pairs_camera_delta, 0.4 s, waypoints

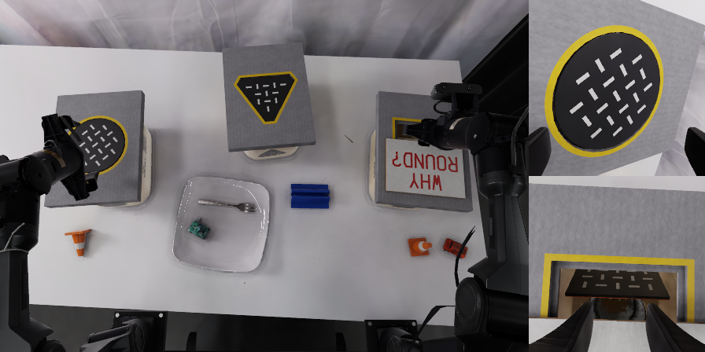R 365 -93 718, 5 -12 99, 99 9 -4, 40. L -378 -51 676, -11 -27 96, -21 -93 -29, 99. Camera 859, -1 -29 -96

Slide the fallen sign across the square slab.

R: position x=+0 y=-1 z=+8 rotation rx=-0.1 ry=-0.1 rz=+0.3 grip=-1 | L: position x=+0 y=+0 z=+0 rotation rx=+0.1 ry=+0.0 rz=+0.0 grip=+1
